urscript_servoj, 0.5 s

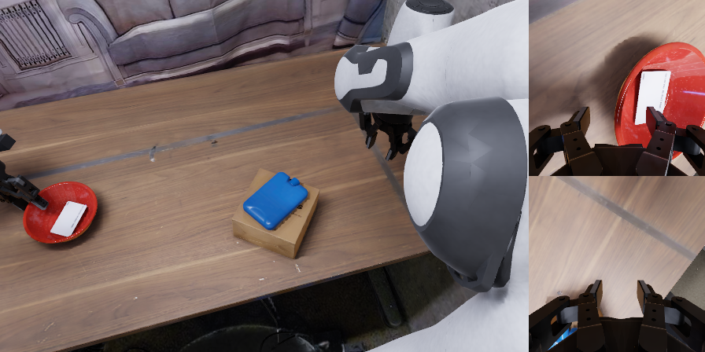R joints -11 -2 -12 -136 -1 134 -7, 456 -439 205, -1 -1 -100, -87 -50 1, 40. L joints 27 50 -17 -83 -6 113 2, 636 334 48, -22 -39 -89, -45 -77 45, 63. Camera -16 -42 889, 56 -17 -81, -28 -96 0
servoj([-0.1869, -0.0269, -0.2016, -2.3693, -0.0149, 2.3390, -0.1199]) # right
rq_move(134) # right
servoj([0.4740, 0.8693, -0.2969, -1.4565, -0.1128, 1.9762, 0.0424]) # left
rq_move(66) # left

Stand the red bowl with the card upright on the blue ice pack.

servoj([0.4736, 0.8660, -0.2967, -1.4570, -0.1133, 1.9736, 0.0419]) # left
rq_move(193) # left
